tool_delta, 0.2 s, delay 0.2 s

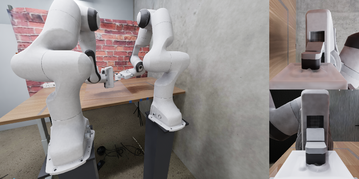R -158 217 977, -90 18 -39, -40 1 92, 51. L -171 219 973, 92 0 40, 0 -100 0, 50. Camera 382, 0 34 94, 100 0 0

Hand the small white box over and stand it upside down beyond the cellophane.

R501498501501500500527 L499500498500500500496
